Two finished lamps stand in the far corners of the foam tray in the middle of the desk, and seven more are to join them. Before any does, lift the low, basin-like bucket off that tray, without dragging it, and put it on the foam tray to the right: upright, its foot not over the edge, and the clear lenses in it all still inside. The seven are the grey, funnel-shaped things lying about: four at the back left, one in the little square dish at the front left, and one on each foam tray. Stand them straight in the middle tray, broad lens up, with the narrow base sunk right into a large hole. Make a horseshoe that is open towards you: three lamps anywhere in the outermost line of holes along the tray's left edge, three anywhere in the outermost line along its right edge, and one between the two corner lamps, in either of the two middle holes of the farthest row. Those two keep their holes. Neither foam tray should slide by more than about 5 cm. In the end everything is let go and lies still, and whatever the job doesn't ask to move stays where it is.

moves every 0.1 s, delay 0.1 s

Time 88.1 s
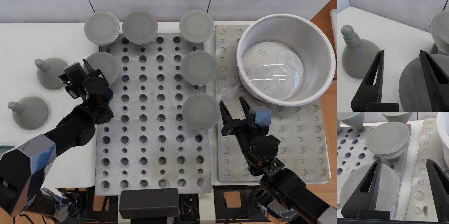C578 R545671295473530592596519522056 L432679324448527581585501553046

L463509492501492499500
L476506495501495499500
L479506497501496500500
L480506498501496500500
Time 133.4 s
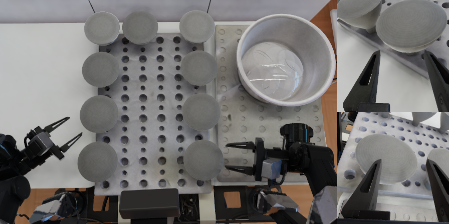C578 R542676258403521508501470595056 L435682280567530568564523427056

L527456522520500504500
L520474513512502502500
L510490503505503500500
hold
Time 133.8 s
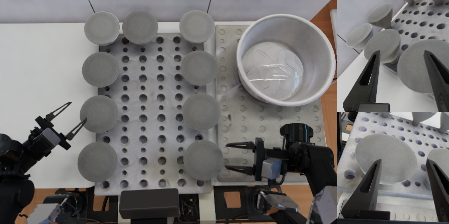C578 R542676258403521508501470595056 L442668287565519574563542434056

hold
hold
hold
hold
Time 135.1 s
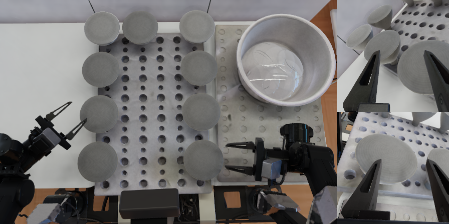C578 R542676258403521508501470595056 L442668287565518574563542434056

done
